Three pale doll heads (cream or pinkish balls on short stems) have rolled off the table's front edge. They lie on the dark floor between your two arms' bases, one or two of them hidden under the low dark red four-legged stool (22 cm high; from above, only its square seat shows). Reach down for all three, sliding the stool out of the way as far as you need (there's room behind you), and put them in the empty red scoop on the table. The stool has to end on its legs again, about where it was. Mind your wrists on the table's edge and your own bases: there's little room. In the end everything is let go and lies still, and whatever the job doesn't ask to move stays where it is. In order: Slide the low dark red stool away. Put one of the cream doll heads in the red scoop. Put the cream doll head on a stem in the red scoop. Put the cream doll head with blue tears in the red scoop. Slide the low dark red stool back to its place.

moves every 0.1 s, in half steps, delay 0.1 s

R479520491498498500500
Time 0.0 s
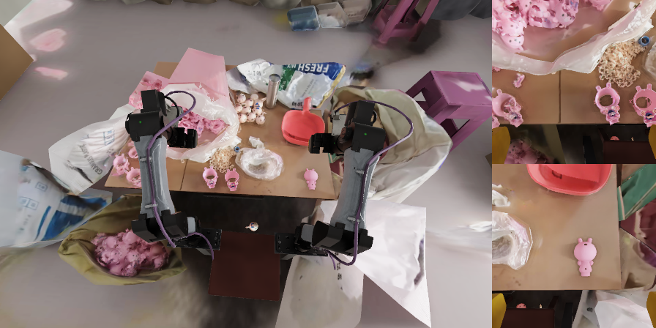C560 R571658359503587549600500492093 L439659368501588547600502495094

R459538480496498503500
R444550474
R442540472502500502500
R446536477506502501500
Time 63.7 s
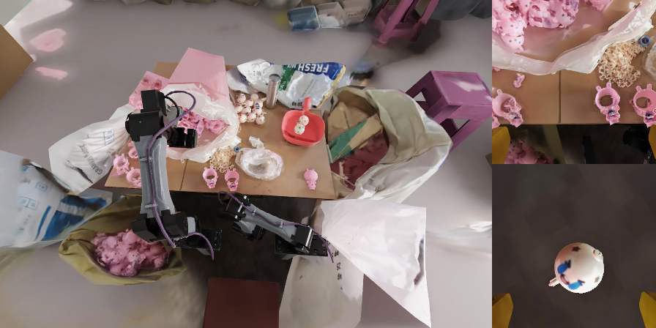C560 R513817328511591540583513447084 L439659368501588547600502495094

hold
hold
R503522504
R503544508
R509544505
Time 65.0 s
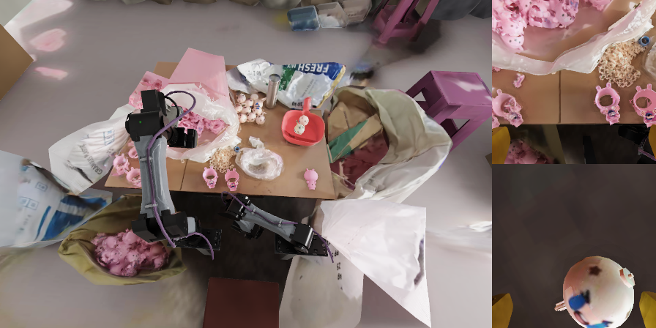C560 R510827333510591541582516445084 L439659368501588547600502495094

R527534488495496495500
R527534488495496495500
R530530486495496495488
R532524483495496495488
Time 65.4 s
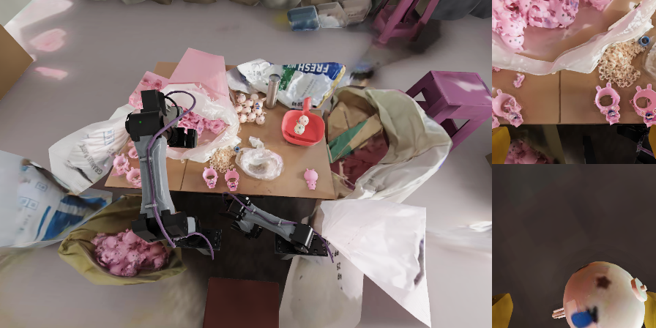C560 R509830334509591541582517445081 L439659368501588547600502495094

R532520483495496495493
R530518484495496495500
R530518484495496495500
R530518484495496495500
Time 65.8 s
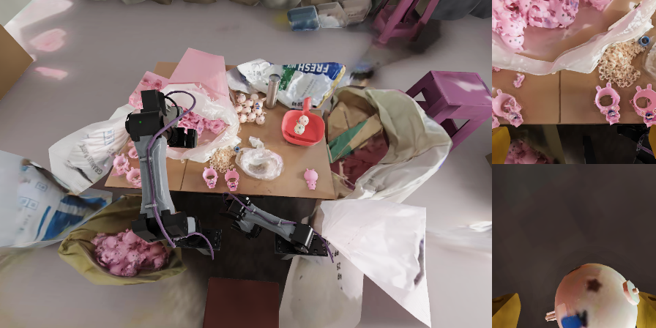C560 R510830333510591541582516445073 L439659368501588547600502495094

R522516487495496497461
R509508493498498500461
R496502499501498504479
R490500501501500504490
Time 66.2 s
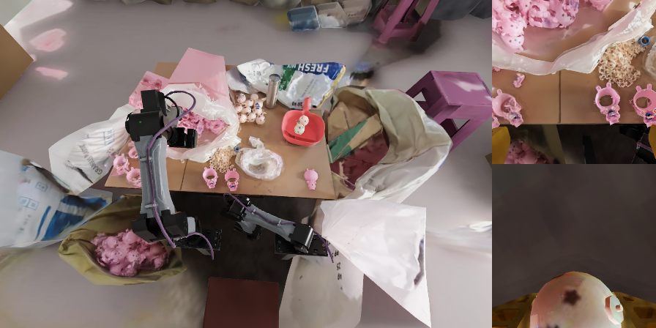C560 R515832332512591540583512446044 L439659368501588547600502495094

R494500499499500504491
R497500496498500502491
R498500498
hold
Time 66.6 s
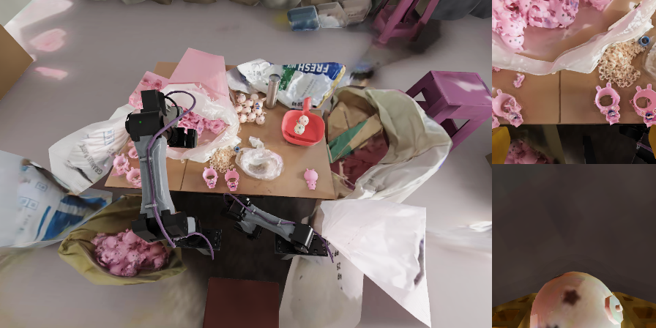C560 R514832332511591540583514446043 L439659368501588547600502495094

hold
hold
R501468490
R500436484
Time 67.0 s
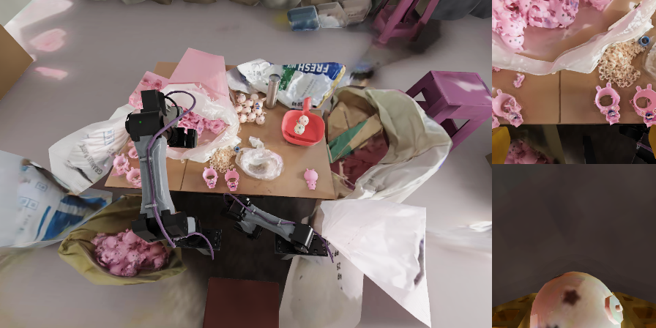C560 R514832332510591540583514446043 L439659368501588547600502495094

R494394473496498503490
R466366476498498512490
R448354475497496521490
R447356471495496523490
